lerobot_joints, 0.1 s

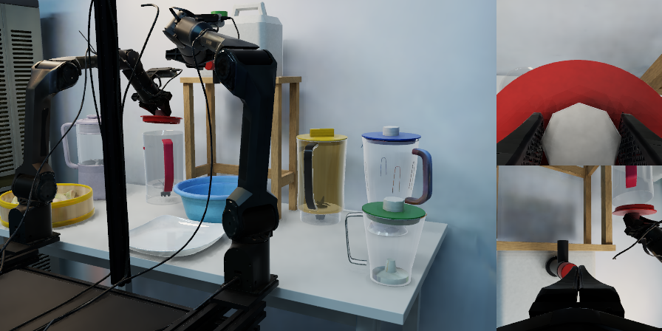R joints 62 85 -95 -52 54 53, 307 9 436, 87 35 -34, -37 93 0, 0. L joints 0 99 -98 -5 50 0, 483 273 294, 68 -3 -73, -1 -100 3, 41. Camera -817 -725 421, 87 46 -18, 47 -88 -1
{"right_j1.pos": 62.2, "right_j2.pos": 84.9, "right_j3.pos": -95.0, "right_j4.pos": -51.9, "right_j5.pos": 53.5, "right_j6.pos": 53.4, "right_grip.pos": 0, "left_j1.pos": -0.5, "left_j2.pos": 98.6, "left_j3.pos": -97.8, "left_j4.pos": -5.1, "left_j5.pos": 49.8, "left_j6.pos": 0.5, "left_grip.pos": 41}

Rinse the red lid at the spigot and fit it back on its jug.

{"right_j1.pos": 62.2, "right_j2.pos": 84.9, "right_j3.pos": -95.0, "right_j4.pos": -51.9, "right_j5.pos": 53.5, "right_j6.pos": 53.4, "right_grip.pos": 0, "left_j1.pos": -0.2, "left_j2.pos": 101.3, "left_j3.pos": -100.0, "left_j4.pos": -5.1, "left_j5.pos": 50.3, "left_j6.pos": 2.2, "left_grip.pos": 0}
